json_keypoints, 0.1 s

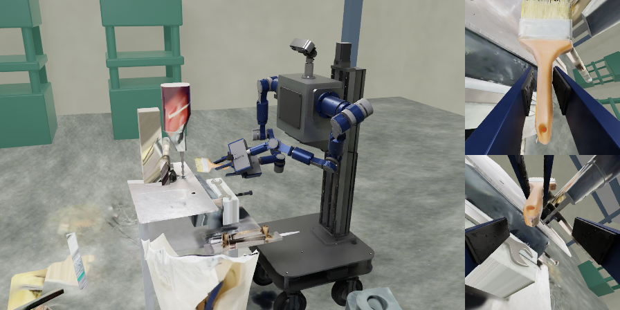R 350 -171 216, 100 -4 -4, 0 -69 73, 86. L 410 -128 245, 78 -45 -43, 0 -69 72, 24. Camera 982 1680 993, -32 -88 -34, -94 34 0
{"right": {"points": [229.8, -166.0, 221.2, 349.4, -134.2, 177.8, 349.8, -207.0, 254.8]}, "left": {"points": [316.3, -74.3, 296.5, 410.2, -143.5, 260.7, 410.3, -112.9, 228.9]}}

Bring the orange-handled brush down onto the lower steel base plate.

{"right": {"points": [229.6, -165.9, 221.2, 349.3, -134.1, 177.7, 349.7, -207.0, 254.7]}, "left": {"points": [312.0, -82.2, 293.6, 406.4, -143.0, 250.2, 406.4, -129.4, 235.6]}}
